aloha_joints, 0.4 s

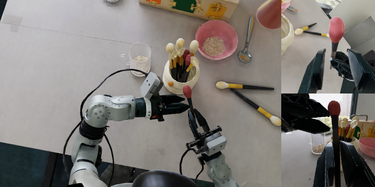R joints -5 -40 36 -17 27 -23 -2, 269 -46 132, 77 62 17, 63 -78 -3, 9. L joints -34 22 4 -16 -91 72 8, 282 -11 163, 38 -91 -18, -60 -39 70, 33. Camera 91 54 908, 24 6 -97, 25 -97 0
[-0.585, 0.383, 0.068, -0.284, -1.589, 1.259, 0.146, 0.41, -0.082, -0.701, 0.630, -0.293, 0.477, -0.396, -0.043, 0.11]

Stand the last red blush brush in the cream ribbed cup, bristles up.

[-0.614, 0.328, 0.016, -0.255, -1.527, 1.219, 0.168, 0.41, -0.082, -0.701, 0.630, -0.293, 0.477, -0.396, -0.043, 0.00]
